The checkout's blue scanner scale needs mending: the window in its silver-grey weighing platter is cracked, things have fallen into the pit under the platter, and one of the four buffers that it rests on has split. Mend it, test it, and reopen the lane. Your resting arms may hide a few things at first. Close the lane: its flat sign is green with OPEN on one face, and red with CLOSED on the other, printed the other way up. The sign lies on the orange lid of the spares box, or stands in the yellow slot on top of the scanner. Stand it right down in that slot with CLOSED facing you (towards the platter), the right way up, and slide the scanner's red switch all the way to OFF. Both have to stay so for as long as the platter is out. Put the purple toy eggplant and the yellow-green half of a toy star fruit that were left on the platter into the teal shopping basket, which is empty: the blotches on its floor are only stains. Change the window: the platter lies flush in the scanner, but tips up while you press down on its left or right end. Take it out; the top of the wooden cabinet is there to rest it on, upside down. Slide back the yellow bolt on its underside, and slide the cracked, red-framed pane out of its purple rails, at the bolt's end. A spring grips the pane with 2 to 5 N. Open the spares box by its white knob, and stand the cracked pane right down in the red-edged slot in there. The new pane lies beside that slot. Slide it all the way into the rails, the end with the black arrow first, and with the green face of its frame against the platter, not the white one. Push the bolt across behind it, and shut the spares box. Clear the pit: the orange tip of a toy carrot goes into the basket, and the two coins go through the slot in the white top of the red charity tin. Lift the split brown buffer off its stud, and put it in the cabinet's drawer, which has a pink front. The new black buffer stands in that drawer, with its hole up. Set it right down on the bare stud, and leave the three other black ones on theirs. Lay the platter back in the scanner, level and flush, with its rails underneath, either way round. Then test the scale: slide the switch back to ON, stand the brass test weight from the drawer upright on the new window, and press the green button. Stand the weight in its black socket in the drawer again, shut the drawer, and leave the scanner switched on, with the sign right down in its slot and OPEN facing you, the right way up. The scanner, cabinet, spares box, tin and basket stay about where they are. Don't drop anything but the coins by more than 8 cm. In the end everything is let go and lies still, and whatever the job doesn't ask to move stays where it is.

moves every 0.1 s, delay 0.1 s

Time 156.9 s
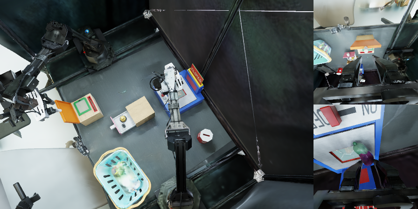C573 R529777370525594524465486593031 L382739322520597511453500588034

R499499500500500500494
R499498500500499500494
R499500499499500500494
R499498500500500500504
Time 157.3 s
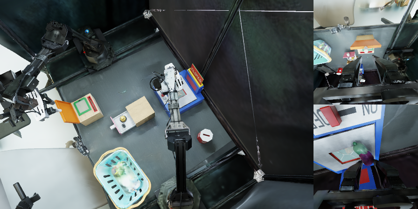C573 R529778370525594524465486593031 L382739322520597511453500588034

hold
R499499501
hold
R499499501
hold
R500494500 L505501503498501499500
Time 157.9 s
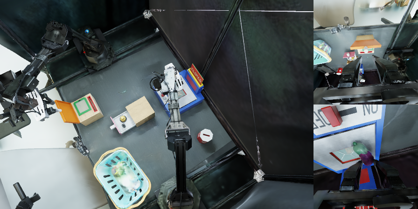C573 R529778369525594524465486593031 L382739322520597511453500588034

R499489499 L510502506496501497500
R496475495 L520503512492502495500
R493463492501501501500 L528503517489504493500
R493461494 L524502515490504494500
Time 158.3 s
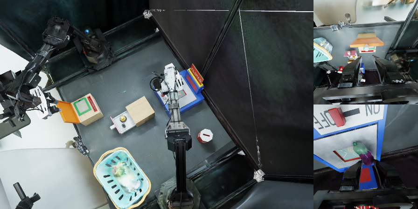C573 R529774367526594521466488593031 L388740324525597503455509589034

R490461488502502502500 L523503514490504494500
R488463481501503502500 L524505514490505494500
R486461475501504503500 L526506516489506493500
R489474482500502502500 L517504511492504495500
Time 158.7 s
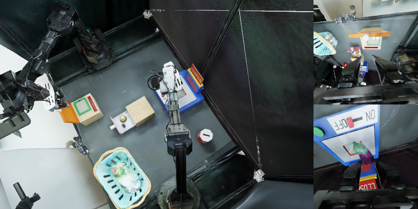C573 R525762362524595521470487594031 L397741328531594489460523589034

R487481478500502502500 L517505511493505496500
R486484471499504502500 L519507512492505496500
R483479466500504502500 L523507514490506495500
R485484474 L518506511493505496500
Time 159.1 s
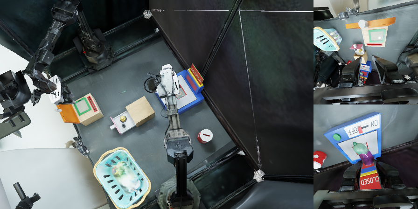C573 R522757355523595519474487596031 L402742331534592479466533588034

R485488473499502502500 L518507511492505496500
R486490468499504502500 L521508512491505495500
R483488463499504503500 L524509513490506495500
R485491472499502502500 L518508510493504497500
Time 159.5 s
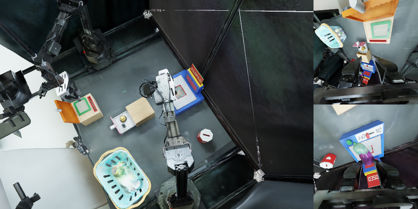C573 R516751343522596517479487597031 L410743335537586464474547584034

R485494472499502502500 L519508510493504497500
R485495467499503502500 L521510512492505496500
R482493462499504502500 L524510514490506495500
R484496471499502502500 L518510510493504496500
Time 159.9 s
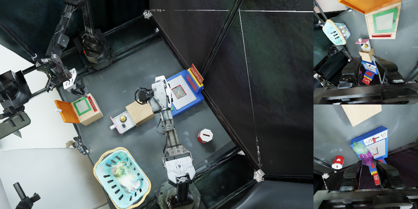C573 R512749334520597516483487598031 L416744338537581454479556580034

R485498471499502502500 L519510510493504496500
R485498467498504502500 L522512513492504496500
R483498462498504502500 L527512515490504495500
R485499471498502501500 L520511511493503496500
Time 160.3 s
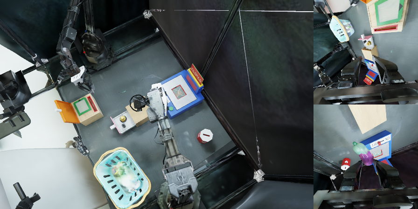C573 R506746322518597515488487598031 L425745342538571441486568572034

R485501470498502501500 L521512512493502496500
R485502466498503502500 L524514515493501495500
R483501461498504502500 L530514517491501495500
R485502471498502502500 L522513513495501496500
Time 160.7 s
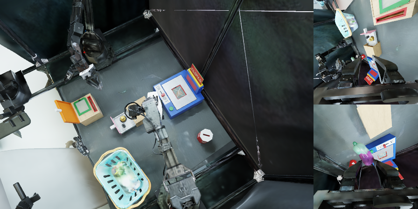C573 R500745311516598513492488599031 L434746347541561432491577563034

R486504471497502501500 L523514514496499496500
R485505466497503502500 L524516515496499496500
R483504461497504502500 L530517518495498496500
R485504470498502501500 L523516515498498497500
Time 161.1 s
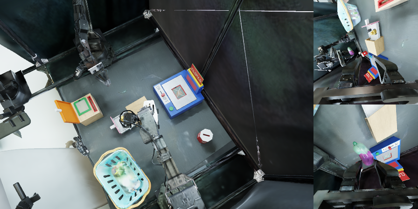C573 R495744300514598512496489599031 L444747352547551428494583555034

R485506470497502501500 L522516514499497498500
R485507467497503501500 L522517514499497499500
R482507461497504501500 L529517518499495499500
R486507470497502501500 L521516513500496500500
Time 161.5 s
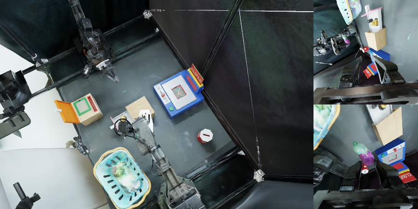C573 R489744289512599510501489599031 L454748357553545428496586551034

R486508470497502501500 L521518513500496502500
R486509467497503501500 L522519514500496503500
R482510462497504501500 L529520519499494503500
R486509470497502500500 L521518514500496503500
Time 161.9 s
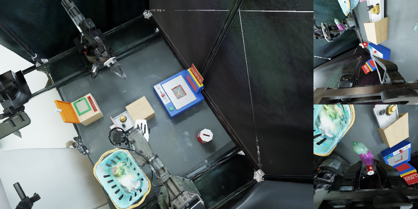C573 R484744278510599509505491599031 L464750362558542430495588548034

R487510471497502500500 L521518513499497504500
R486511468497503500500 L523519514498497505500
R483512462497503501500 L530520519498496505500
R486511470497502501500 L521516514499497505500
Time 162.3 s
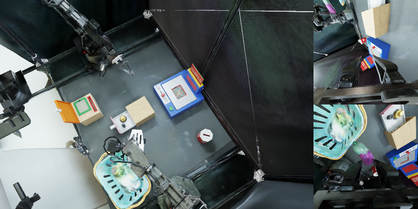C573 R479746268508599507510492599031 L473753368561541432492588546034

R487512471497502500500 L521514512497499505500
R486514469497504500500 L525512511496501505500
R482516462497503500500 L533512517495500505500
R486513471 L524511513496500504500
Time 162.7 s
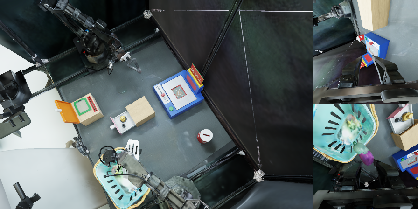C573 R473748257506600505514494599031 L483756374561540432489589543034

R488515472497502500500 L523510511494502505500
R487517470497503500500 L526511511493504505500
R483520464497503501500 L532511517492504506500
R487517472 L523509513493503505500
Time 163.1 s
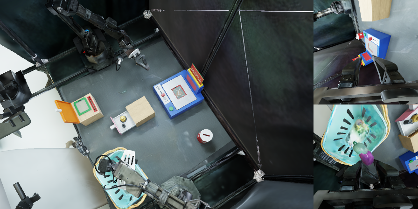C573 R468751247504600503518496598031 L492758379558538428487591539034

R489521474498502500500 L520509511492505504500
R489526473498504500500 L522509510491507504500
R486531468498504500500 L527510514490508504500
R490525478 L518508510492505504500
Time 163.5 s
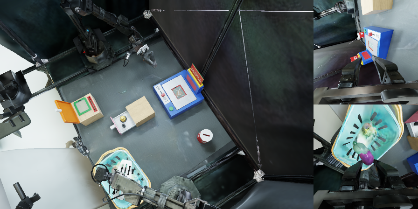C573 R464756237500600502523498597031 L501760383552534421488594532034

R493531483498502498500 L511507506494504503500
R495539486498503498500 L508506503495504503500
R495542485498503498500 L508506503495504503500
R497546488 L505505503495502503500
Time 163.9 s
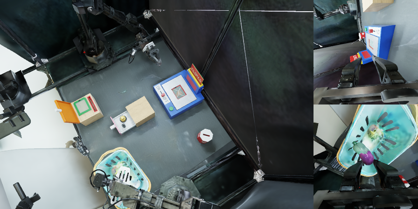C573 R461765232498600501526499597031 L506760386547531417489595529034

R500546493 L501504500496500503500
R502541496 L499504498497500503500
R502536497 L499504498498500503500
R503532497 L499503498498500503500
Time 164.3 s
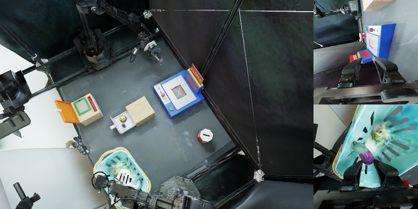C573 R459777231498600501526500597031 L506761386546530417489595528034

R504529498499500497500 L498504498498500503500
R504526498 L498502498
R505523498499500497500 L498502498
R505519498499500497500 L499501499
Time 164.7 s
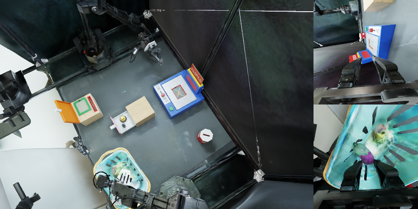C573 R459782231498600501526500596030 L506761386546529416487596527034

R505518498499500497500 L499502499
R505518498499500497500 L499501499
R506519498499500496500
R506517498499500497500
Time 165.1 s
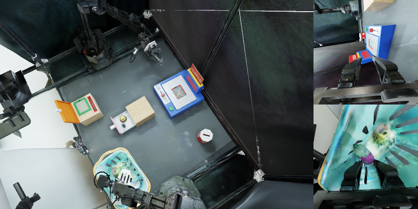C573 R459785231498600500526500596030 L506761386546529416487596526034

R506514498499500497500
R506511498500500497500
R506510498500500496500
R506510498499500496500
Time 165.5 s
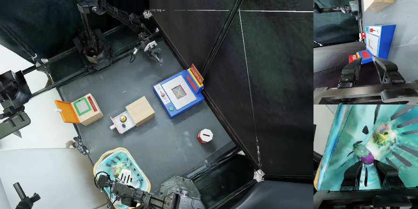C573 R459787231497600500527500596029 L506761386546529416487596526034

R506510498499499497527
R505507498499499498527
R502504499500499499518
R501502499
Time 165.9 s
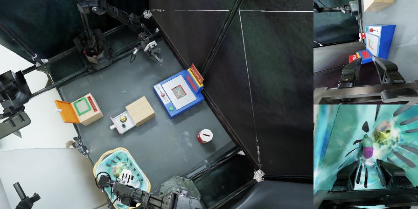C573 R460789230500600500526500596055 L506761386546529416487596526034

hold
hold
hold
hold
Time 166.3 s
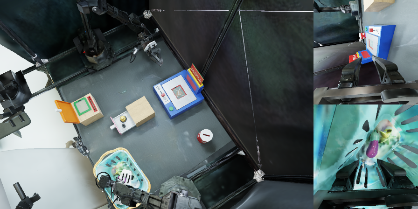C573 R460789230500600500526500597055 L506761386546529416487596526034

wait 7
R500493500 L500500499502498499500
R500486500 L502500498503496498500
R498472500 L504497496507493495500
R495460501 L506496495509490494500
R494462501 L506496496509491495500
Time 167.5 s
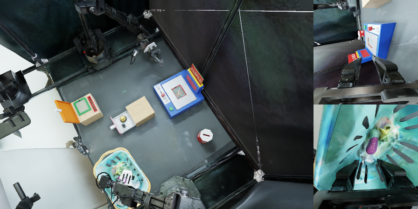C573 R462783230502600500526500597055 L507762385553533422487594531034

R495461502502499505500 L507496495511489495500
R495458504504497507500 L509496494514487494500
R496460506507494512500 L510497490516486495500
R498466508510492516500 L512497490516485497500
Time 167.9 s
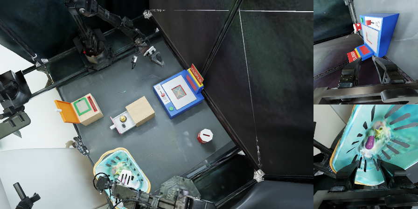C573 R462771231497600503523498597055 L510761383566540437487589543034

R501472510512491518500 L513499491517486501500
R504477511513491518500 L514498490517486503500
R507480515514492518500 L516496489518488504495
R510482518515493518500 L516495489518489506495
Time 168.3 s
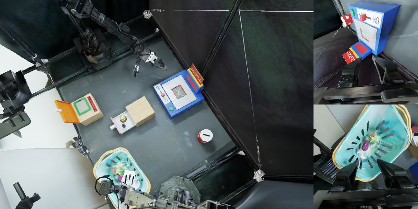C573 R464762234474595517515487598055 L513763379573555458475577558032

R512484521516495517500 L516496490518489507494
R514486523516497516500 L515499490518490508494
R516488526517498515500 L514502491516489509494
R517491528518499515500 L513502491514489511494
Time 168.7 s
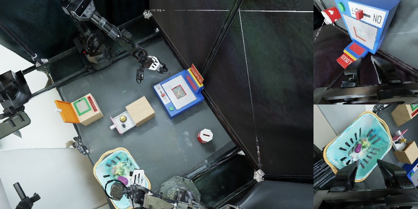C573 R469757241455583532513471595055 L516764376569569481459560568024

R518491530520501514500 L512503492511488513494
R519492530520502512500 L511503493508488515494
R521493531521503509500 L509504494506489516494
R522494533521504508500 L508504494504489517494
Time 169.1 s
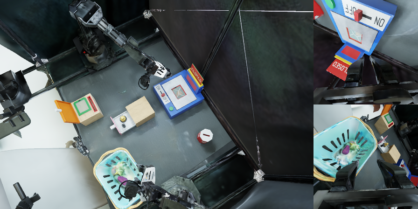C573 R475755249444568548518453587055 L518767375558582497441544567016

R525496535521506504500 L506504494502490518494
R527497536521509502500 L506503495501491518495
R518498524513507500500 L506499497500495511495
R517499523511506497494 L507498501499495511495
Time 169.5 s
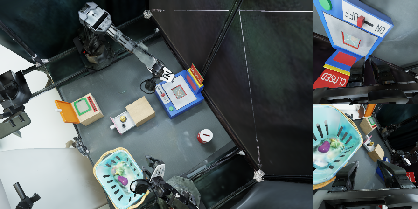C573 R484754262446549569527433569055 L517772372536593506424525560005

R520500528511507495494 L507499502498495512495
R521500528510509495488 L507499503498495511500
R523501529507510494488 L507498503497496511500
R522503529506508492488 L507498503497497512500
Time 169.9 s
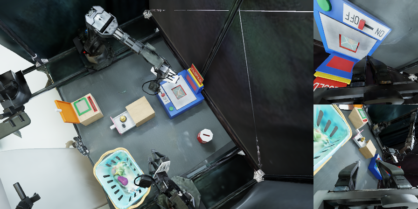C573 R491753270454542578527423558042 L517774371520598505418514556000

R527504533506510491491 L507498503497497512507
R528504534505509492494 L507499504497497510500
R528505534503508492500 L506500503496498508500
R528504535503507492500 L506500503496499508500
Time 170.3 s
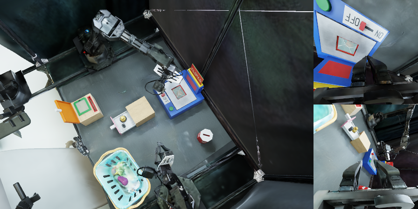C573 R500755281468541586523416549033 L517776371505600502415503553000

R520501527502505494500 L507498504497499505500
R520498528502503495500 L507500504
R521498531503502494500 L507501503
R527500536503504493500 L507503503499501499500
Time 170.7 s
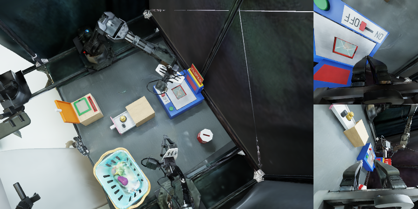C573 R507757288475542587518413546033 L517778371499600500414499551000

R521498529502503495500 L506502504
R520499529502502497500 L505502505
R523500533503500496500 L505503506
R529501537504499494500 L504504505
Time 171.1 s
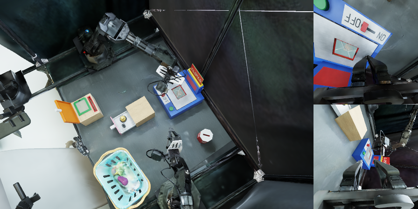C573 R515759299480542588510411545033 L517781370499600499414499552000

R522500529503500496500 L504501506
R522500528503498497500 L504501505
R523503531503495497500 L504502505
R530504536504495496500 L504503506
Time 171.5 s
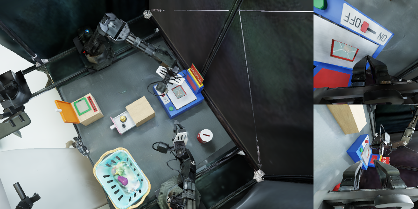C573 R523761308478541588503410543033 L517783370499600499414499552000

R524502528504496497500 L504502506
R522503527504494498500 L504500506
R524505531505492498500 L503500506
R529506533506492498500 L503499506
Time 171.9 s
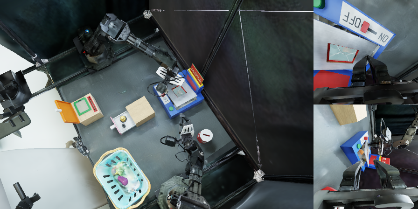C573 R529764316473540588496408540033 L517784370499600499414499552000

R523504525505494498500 L504499506
R520504522505493499500 L504499506
R517504521505493499500 L504499506
R518505519505493500500 L504499506
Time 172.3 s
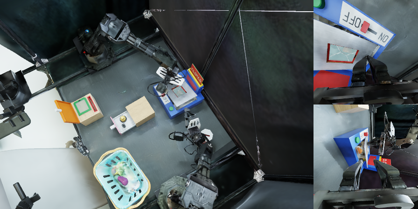C573 R536768325464536586490407535033 L517784370499600499414500552000

R516503516504495500500 L504499506
R514502513504496500500 L504499506
R512500512503497499500 L504499506
R510499509503498500500 L504499506
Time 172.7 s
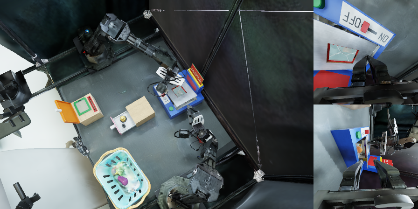C573 R539770329458534584487406531033 L517784370499600499414500552000

R509498508503499500500 L504499506
R510499507503498500500 L504499506
R511499508503498500500 L504499506
R512500508503498500500 L504499506
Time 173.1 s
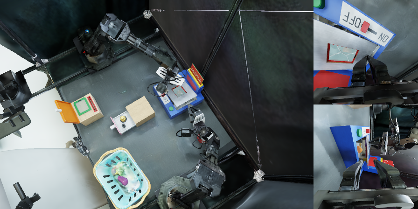C573 R540772331455532583486405529033 L517784370499600499414500552000

R510498507 L504499506
R508496505 L504499506
R507495504 L504499506
R506495503 L504499506
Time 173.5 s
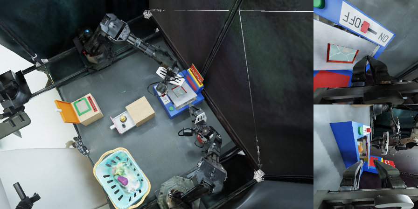C573 R541773332453532582485405528033 L517784370499600499414500552000

R507495503 L504499506
R506496502 L504499506
R503498501 L504499506
R502499501 L504499506
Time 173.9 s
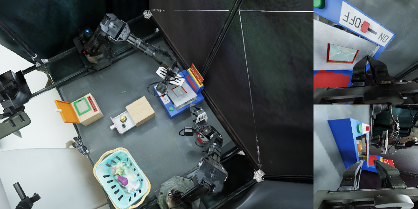C573 R543772332454531583485405527033 L517784370499600499414500552000

L504499506
L504499506
L504499506
L504499506
R497501503 L504499506
R496502506 L504499506
R492504511 L503499506
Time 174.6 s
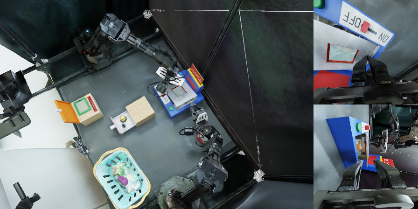C573 R544772333455530584486405527033 L517784370499600499414500552000

R489505514499499500500 L504499506
R488505513 L504499506
R490504511 L504500506
R491503509 L504499506
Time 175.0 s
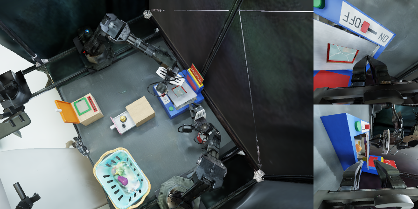C573 R541773337454531584486405527033 L517784370499600499414500552000

R492502509 L503499506
R492503508 L504499506
R493502507 L503500506
R493502506 L504499506
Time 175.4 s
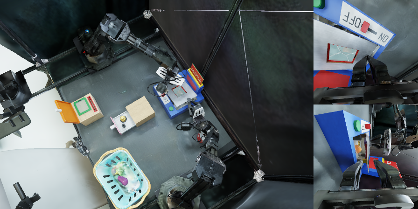C573 R540774340454531584486405528033 L517784370499600499414500552000

R493502506 L504499505
R494501505 L504499506
R494500502 L504499506
R496499501 L504499506
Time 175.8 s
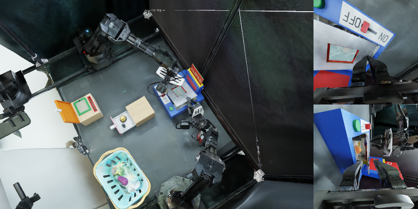C573 R539775341455531584486405528033 L517784370499600499414500552000

R496499501 L504499506
R496499501500499499467 L504499506
R496499501500499499468 L503499506
R496500500500499499481 L504499506
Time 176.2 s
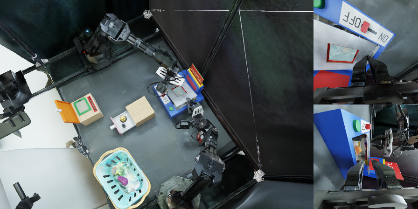C573 R539775341454531583486405528003 L517784370499600499414500552000

R498499500 L504500506
R498499500 L504500506
R498499500 L504500506
R498499500 L504500506
R498499500 L503500506
L504500506
L504499505
R498499500 L504499506
L504500506
L504500506
L504500506
L504494506
L504489506
L503476507
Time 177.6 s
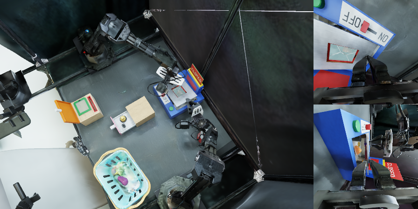C573 R538775341454531583485405528004 L517784370498600499414499552000

L503463508
R501498500501500501498 L498456515
R501497500502500502498 L493454523499500496500
R500498500 L494465522499500497500
